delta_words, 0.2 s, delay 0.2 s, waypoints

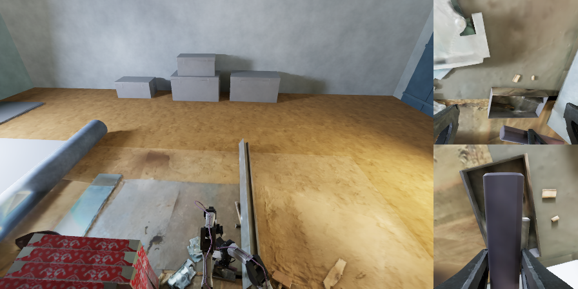R 53 1498 806, -8 100 4, 39 0 92, 27. L -13 1426 982, 18 98 -6, 98 -18 4, 89. Camera 1625, 0 53 85, 100 0 0

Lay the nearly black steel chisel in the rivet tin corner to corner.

R right 1 down 26 tipnear 1 tipright 1 close 27 L up 3 away 1 tipaway 1 open 1
